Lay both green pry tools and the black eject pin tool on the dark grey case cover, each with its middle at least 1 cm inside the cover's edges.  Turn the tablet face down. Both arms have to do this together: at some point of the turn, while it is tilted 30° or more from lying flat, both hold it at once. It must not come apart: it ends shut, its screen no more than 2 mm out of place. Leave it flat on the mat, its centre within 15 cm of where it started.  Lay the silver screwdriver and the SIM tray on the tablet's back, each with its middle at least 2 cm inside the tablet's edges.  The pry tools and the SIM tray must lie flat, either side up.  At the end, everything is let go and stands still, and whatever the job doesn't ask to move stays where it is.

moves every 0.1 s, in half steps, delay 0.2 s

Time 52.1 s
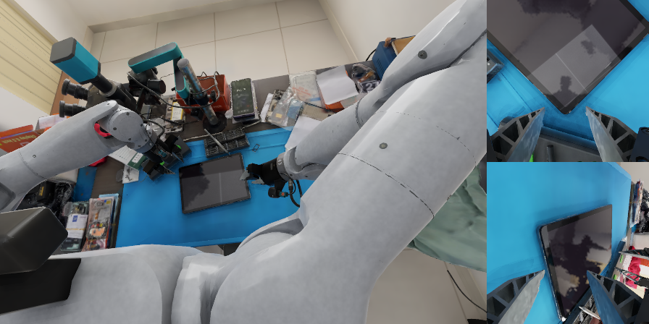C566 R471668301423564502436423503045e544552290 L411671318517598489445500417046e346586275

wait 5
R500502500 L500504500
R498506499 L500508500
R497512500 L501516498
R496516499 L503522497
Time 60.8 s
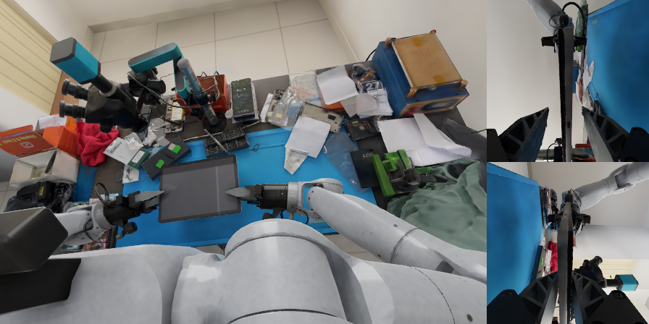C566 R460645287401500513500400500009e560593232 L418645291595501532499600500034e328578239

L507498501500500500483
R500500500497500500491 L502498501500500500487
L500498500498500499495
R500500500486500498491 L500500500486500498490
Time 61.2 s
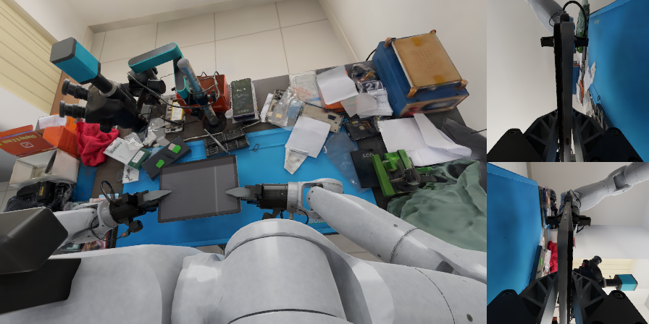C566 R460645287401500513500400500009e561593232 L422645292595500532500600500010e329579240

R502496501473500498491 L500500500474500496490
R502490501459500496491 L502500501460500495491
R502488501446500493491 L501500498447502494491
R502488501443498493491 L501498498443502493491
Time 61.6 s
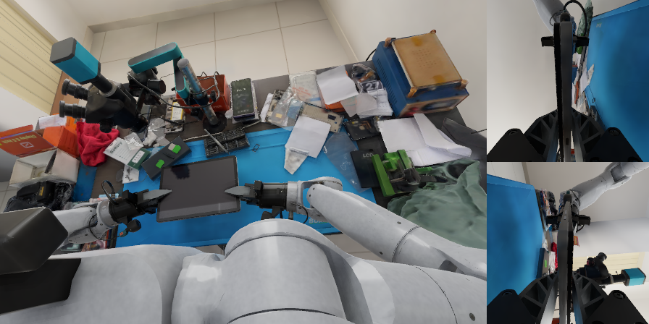C566 R460644288401503514499401516009e561591234 L422646292595504532501599484010e328578239

R502488501443496493491 L503498497443502493491
R502488504443496493491 L503498497443500493491
R502488504443498493491 L503498497444500495491
R502490507443498493491 L501496498444502495491
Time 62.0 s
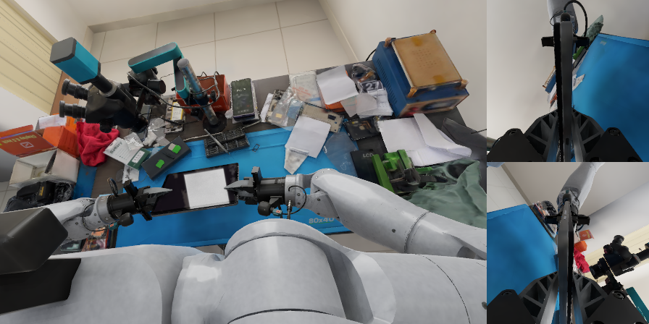C566 R460642289401513510495421562009e564583240 L422647291595514527506579438010e328575238

R501490508443496493491 L500496500443502493491
R501490511444498495491 L500496500444500495491
R501492514444498495491 L502496501444500495491
R500496516444498495491 L502498501444500495491
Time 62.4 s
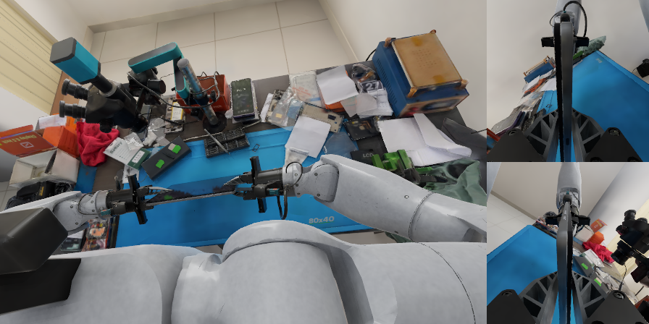C566 R460640290402520501492457590009e565580244 L422647290596521519508543410010e327573239

R501496517444500495491 L500498503444500495491
R501498517443500496491 L500496503443500493491
R500500518443500496491 L500496503443500493491
R500502518443500496491 L500498503444500495491
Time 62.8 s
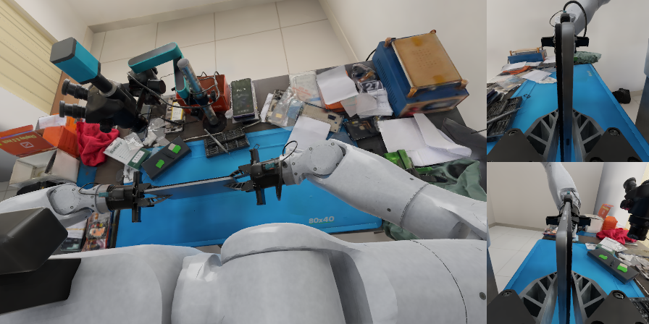C566 R460639292403523491491501600009e563586246 L422647289597523509509499400010e328573243

R500504518441500495491 L500498503444500495491
R501506517441500495491 L500496503443500496491
R501506517443500496491 L500496503444500495491
R500508516443500496491 L500498503444500495491
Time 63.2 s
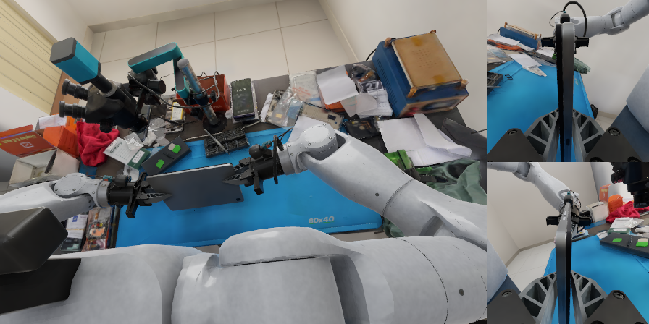C566 R460640295404520481492545589009e559594248 L422647288598521499508455411010e330574249

R501510514441500495491 L500498503441500495491
R501510511441500495491 L502498501441500495491
R501510511440500496491 L500498500443500493491
R499512510440500496491 L500498500441500495491
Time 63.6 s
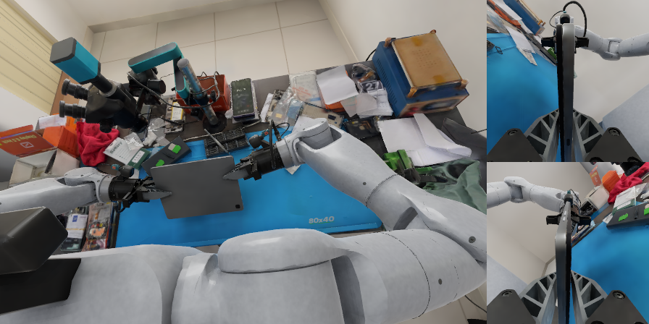C566 R459641297405515474494576565009e555601252 L422646288598515492506424435010e331576254

R501512508440502496491 L500498503441500495491
R502512507443502496491 L502498501444500495491
R502512507446500496491e491500526 L502498501447500494491
R500510506463500497491e498490527 L500498500464500496491
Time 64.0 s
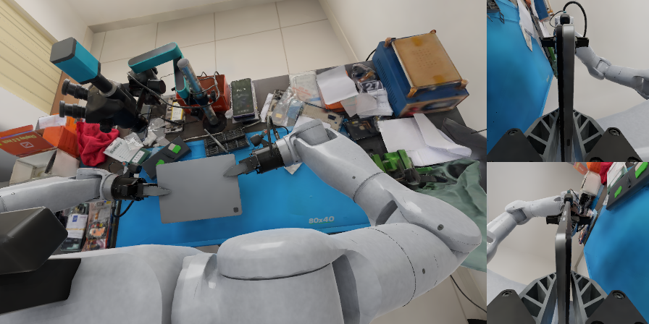C566 R459644298405505469499598521009e551606256 L422645288599505486502402480010e334579259

R503506505476500498491 L502498501477500496491
R503502503487500500491 L503498500488500498491
hold
hold
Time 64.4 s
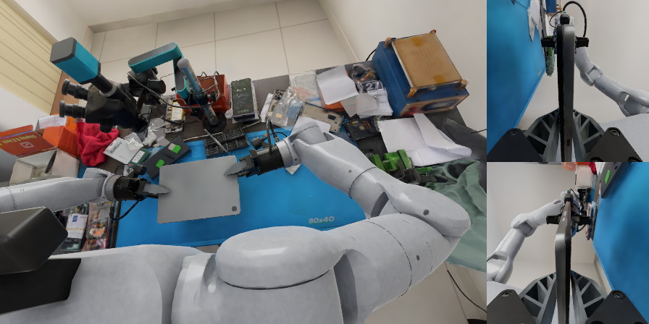C566 R459645299405501468500600501009e550606259 L422645288599501486500400499010e336580262

hold
hold
hold
hold
hold
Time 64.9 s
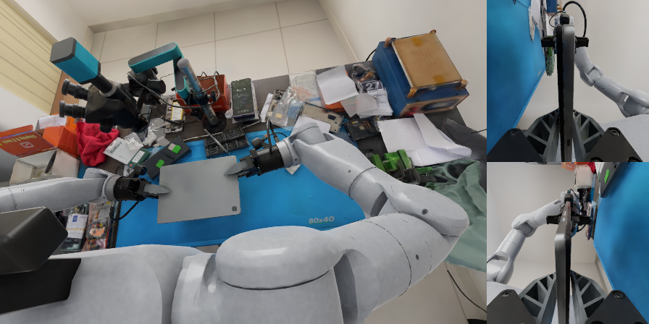C566 R459645299405500468500600500009e550606259 L422645288599501486500400500010e336580262

R502500501500502500508
hold
hold
hold
hold
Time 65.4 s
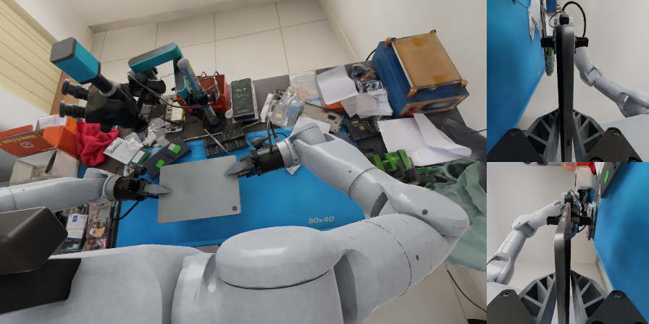C566 R459645299405500469500600500010e550606259 L422645288599500486500400500010e336580262

R506500502500502500515
R510500503500502500515
R533504510500512497518
R554506520501520496511e533456489 L499498504
R560512522506520487506e536444491 L500502503499500502491
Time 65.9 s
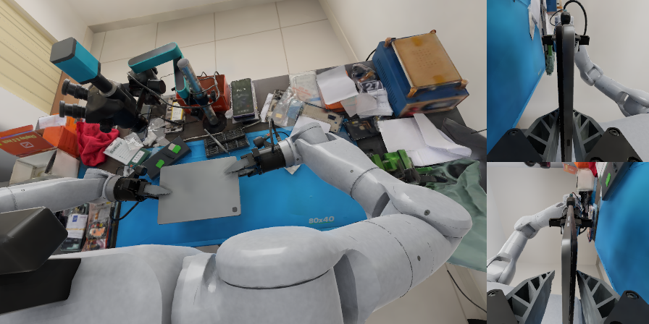C566 R461644301404499472499600501025e551604258 L422645287599500486500400500010e336580262

R558516528514516478500 L502506504499500504491
R534510531522508471500 L503518503501500511491
R512514529524500465500 L506526502500500516491
R500506531527496465500 L506530502499498517491
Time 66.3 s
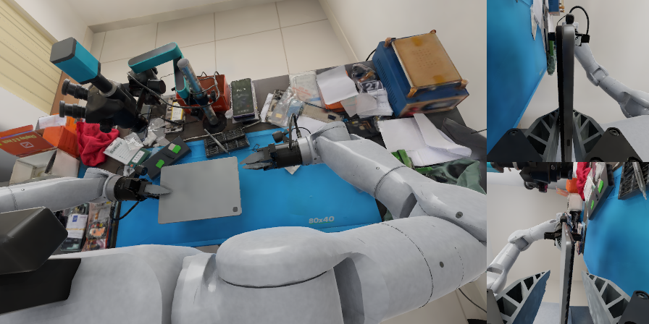C566 R472647308402515486513599510033e557595256 L423647288599504486504400500010e336580262

R500504534527496465500 L507532501499498520491
R498504533527496465500 L506532500497500521491
R500506531527496465500 L507530501499500520491
R500506531527494465500e507474514 L507530501500500518491
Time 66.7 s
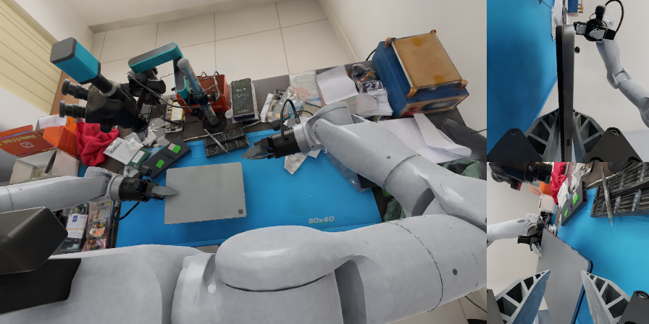C566 R473649314409539489535590527033e559590257 L424653288598517486517401502010e335579262

R498506533527496465500e504476517 L506528500499500517491
R494504535528496464500 L504522498501500514514
R490506531527494465500 L503514497503502508505
R471508528527494468500 L500510497506502505518
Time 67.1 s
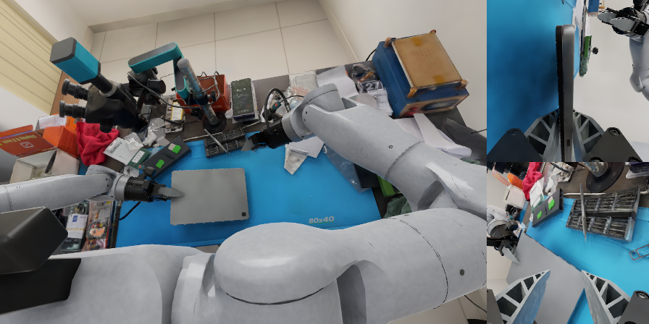C566 R473652323425567500559567545033e560587259 L425660288594530486531405502013e335578262

R458512527529494467500 L498512496506502505513
R441512523526494467496 L497512495508502506524
R434512522526494467500e460536553 L495514496508502509517
R426514519526492470495e452534562 L497520497507502516518
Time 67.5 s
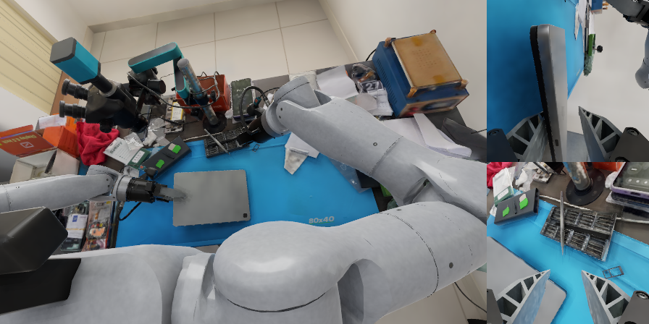C566 R469656330446583514573538557032e556591265 L426661287593533486533406497038e335577262

R428512526529492467500 L497526497506500524511
R425512523527492468500 L496524499505500528510
R422514518526492470500 L492524501504500529506
R430520517522492471495e424522564 L482518503505500528500
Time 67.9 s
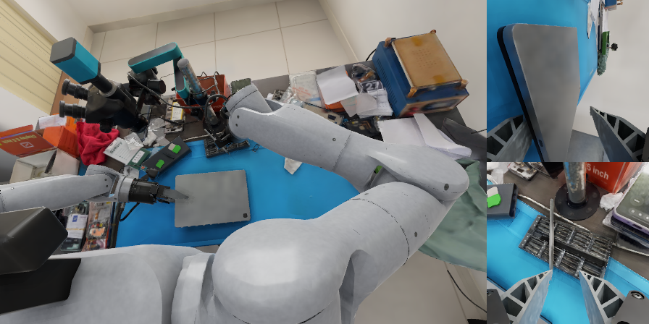C566 R459659336466590528578509562028e547598275 L426665287588546487545411493057e334576260

R435526518518494476495e425510560 L475516502505500528500
R455530525513496485500 L468514504505500525500
R462538517506496492500 L465510504503500524500
R481534513 L461504506504500529495
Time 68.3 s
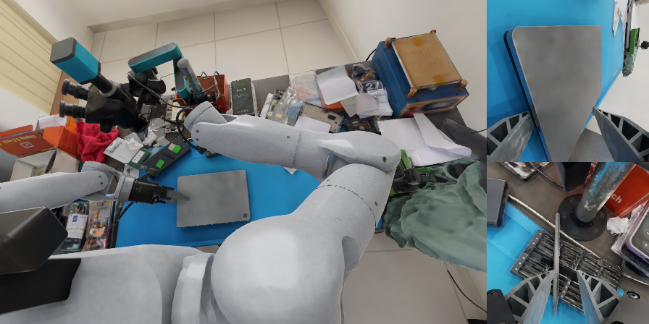C566 R446665341483589541575484565024e532605286 L422669287576564488563423490062e332572258

R485524505 L464496506505500531495
R495512503 L453478499505500531494
R498504499 L443464493505500531500
L432450487507498519500
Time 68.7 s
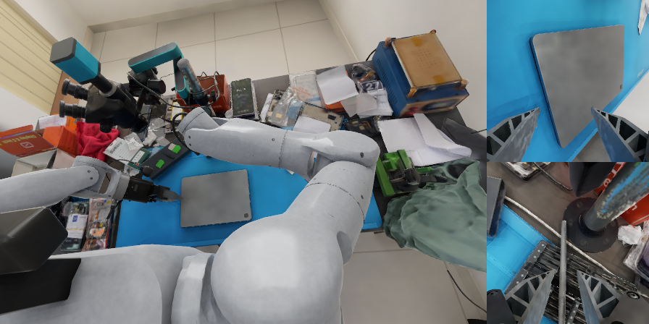C566 R443670343484589542574482565024e527607287 L414668287560579489578439489056e330568251

L424442478505498510500
L435458484502496504505
L454472492503496503505
L474488496
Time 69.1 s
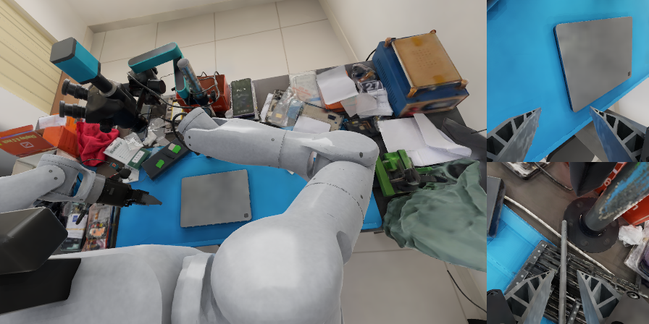C566 R443670343485589542574482565024e527607287 L401657282553584491583446487056e327565235

L487500502
L492504503
L493504502
L493504502
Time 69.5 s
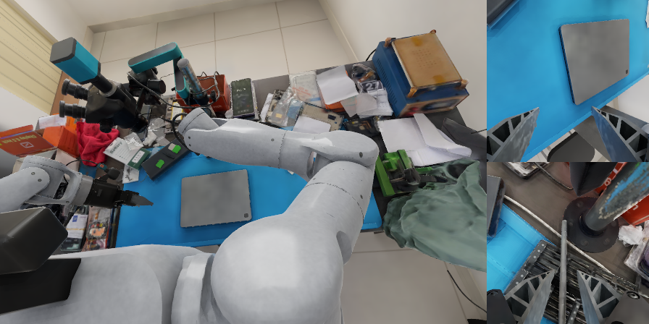C566 R443670343485589543574482565024e527607287 L399655282553584492583446488059e326566229

L493506502
L494504500
L494502500
L497502500
hold
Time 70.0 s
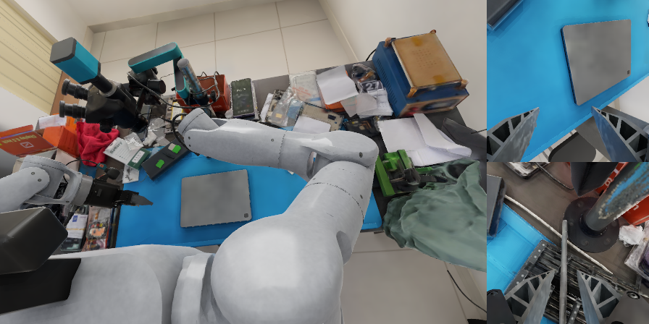C566 R443670342485589543574482565024e527607287 L398656282553585492584447487059e326566229

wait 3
R500504500
R500508500499498502500
R498514499497500503494
R504520501499502502494
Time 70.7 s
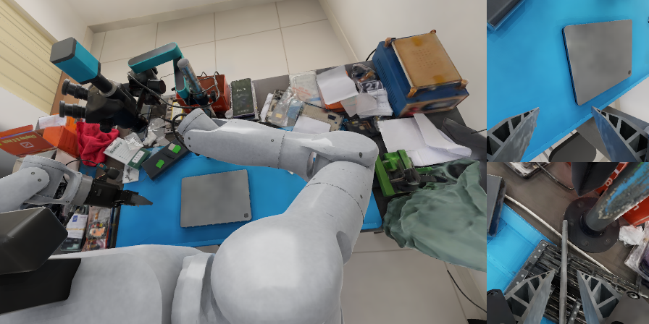C566 R442670342483589542573483566024e527607287 L398656282552585493584447488059e326566229

R504516501499500502491
R504512501500500500493
R507506504500502500490
R504504501498502499493
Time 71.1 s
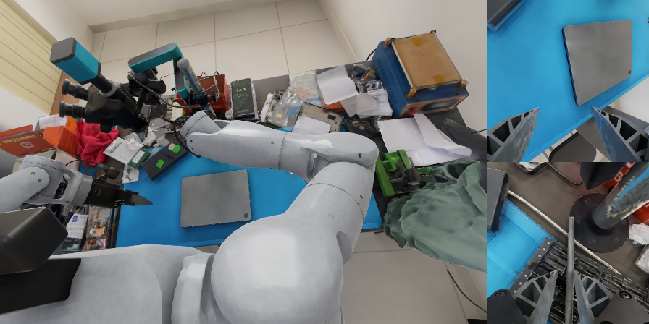C566 R442673342482589542573483566013e527607287 L398656282552585493584447488059e326566229

R504502501
R503502503
R503502503
R504500501499502502492
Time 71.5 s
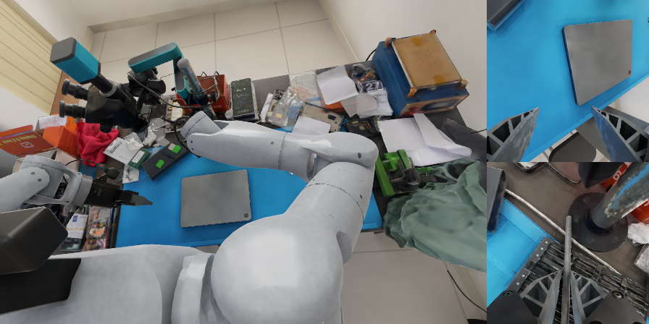C566 R443673342483589542573483566008e527607287 L398656282552585493584447488059e326566229

R506496500500502500492
R508482497500500500492
R505468491
R507466495
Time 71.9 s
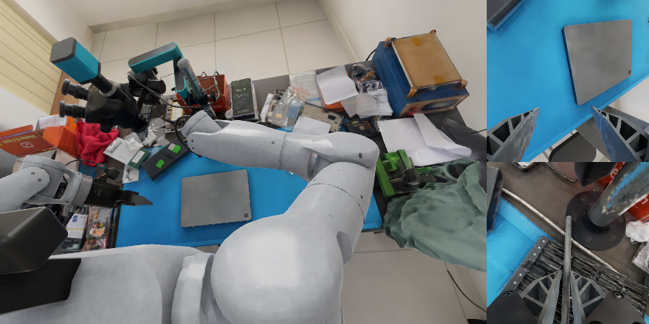C566 R444672341483590541574484566008e528607287 L398656282552585493584447488059e326566229

R504468498
R503480500
R500490503
R500494503
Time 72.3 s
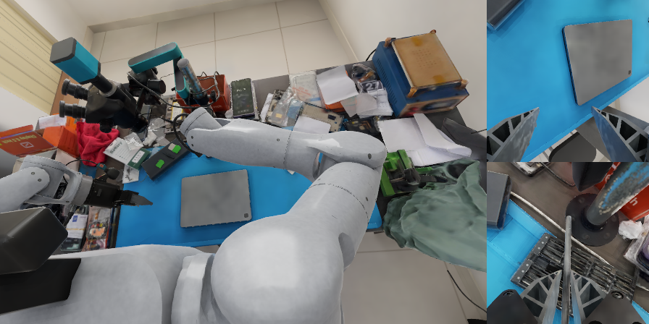C566 R445668340483590541574484566008e529606286 L398656282552585493584447488059e326566229

R499494502
R499494502
R499496502
R500496503
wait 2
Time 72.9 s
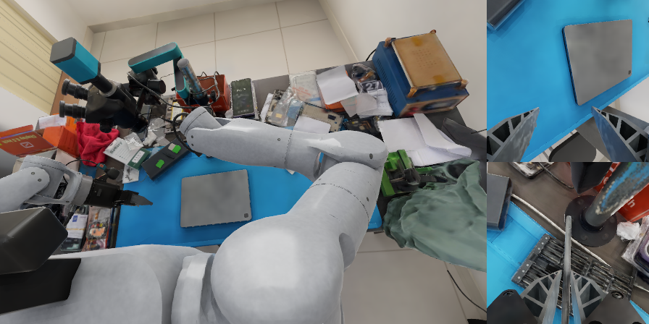C566 R445667340483589541574484566008e530606286 L398656282552585493584447488059e326566229

hold
hold
R497502485
R495504469
R489508436497496500492
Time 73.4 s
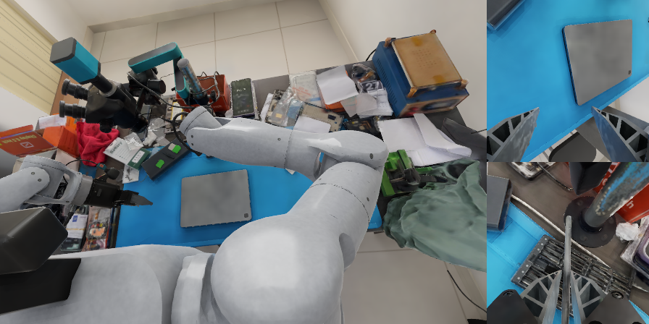C566 R445666340483589542574483565008e530606286 L398656282552585493584447488059e326566229

R487510410497490500492
R483508388499484502492
R483504381500478500492
R483506381497476500492
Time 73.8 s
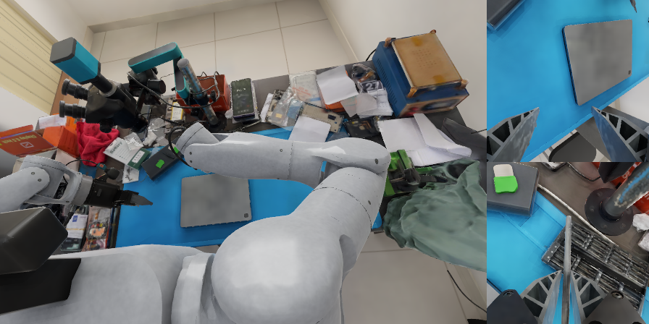C566 R442667324480589541569483570008e532608282 L398656282552585493584447488059e326566229

R485510388498478499492e508532454
R490520407498484499492e502538452
R488530416494490500492
R493532447496494499492
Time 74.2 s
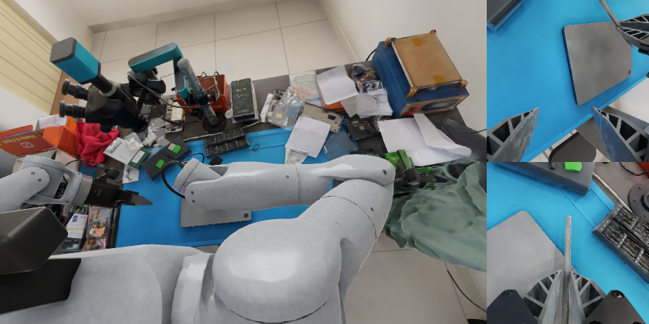C566 R439668303475589539558482579008e534612276 L398656282552585493584447488059e326566229

R493530468
R498524487e498518475
R499516492e499518473
R501510493
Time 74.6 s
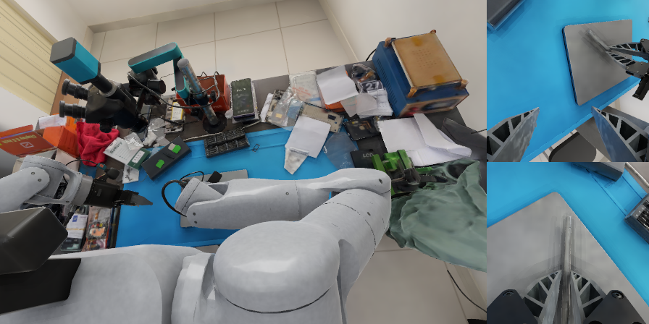C566 R438673297474589537556483581008e534615271 L398656282552585493584447488059e326566229

R500506497
hold
hold
hold
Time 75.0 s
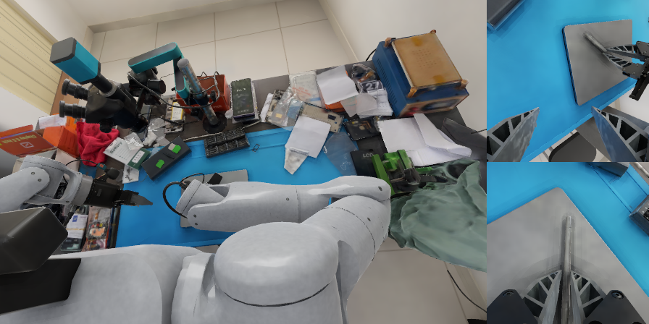C566 R438674296474589536556483581008e534617269 L398656282552585493584447488059e326566229

hold
hold
hold
R500500500500500500508
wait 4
R500498500500500500514
R500498500500500500509
